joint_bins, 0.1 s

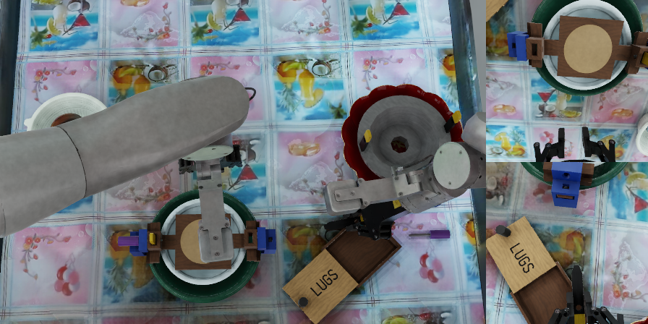R joints 89 58 -116 -101 37 13 48, 350 -161 60, -8 47 -88, 99 16 -1, 13. L joints -118 17 127 -92 -13 -19 -61, 418 62 153, 8 1 -100, -10 99 0, 23. Camera 130 21 1089, 30 -1 -95, -3 -100 0

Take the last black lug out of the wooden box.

124 133 133 118 145 149 104 0 128 128 128 128 128 128 128 83
